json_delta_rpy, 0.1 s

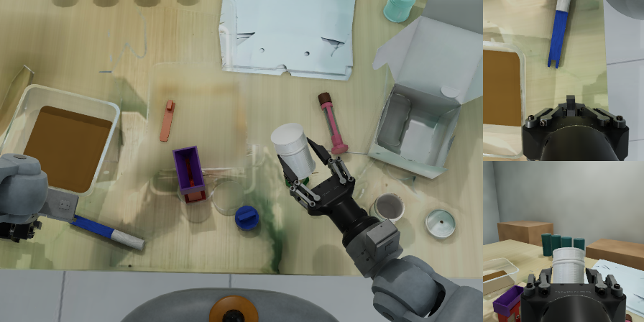R 458 -100 229, 81 57 -17, 58 -82 0, 57. L 355 393 55, 2 22 -97, -99 13 1, 14. Camera 91 -19 1251, 32 1 -95, 3 -100 0

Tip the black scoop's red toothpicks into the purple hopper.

{"right": {"grip": 0.16}, "left": {"position": {"x": -0.5, "y": 2.3, "z": -4.2}, "rotation": {"roll": 0.4, "pitch": 0.0, "yaw": -0.3}, "grip": 0.00}}
